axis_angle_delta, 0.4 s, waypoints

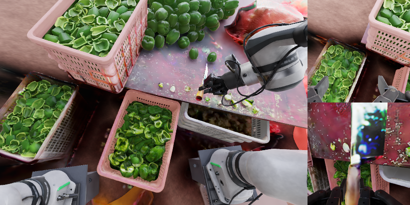R 349 -319 140, 11 57 -82, -40 -73 -56, 28. L 346 442 399, 48 1 -88, 1 -100 -1, 89. Camera 87 -8 702, 36 -10 -93, -12 -99 6

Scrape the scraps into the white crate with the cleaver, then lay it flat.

right position: 0.2 7.3 -0.1; rotation: -0.35 -0.06 0.94 4.3; gripper: 0.0
